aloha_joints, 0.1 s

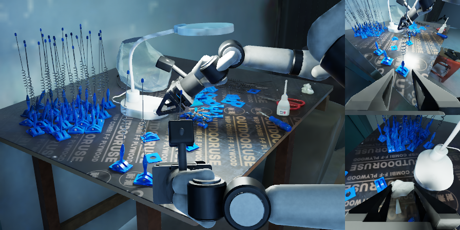R joints -12 4 -36 -94 17 48 6, 537 87 59, 62 43 -66, 57 -82 0, 50. L joints 56 18 53 -132 23 2 -79, 256 315 70, 69 -63 -35, -67 -74 1, 41. Camera -210 805 486, 64 -65 -40, -71 -70 -1
[0.971, 0.318, 0.932, -2.298, 0.396, 0.034, -1.374, 0.46, -0.208, 0.077, -0.633, -1.634, 0.288, 0.841, 0.112, 0.56]

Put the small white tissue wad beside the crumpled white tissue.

[0.971, 0.318, 0.932, -2.298, 0.396, 0.034, -1.374, 0.47, -0.208, 0.078, -0.629, -1.638, 0.292, 0.857, 0.119, 0.50]
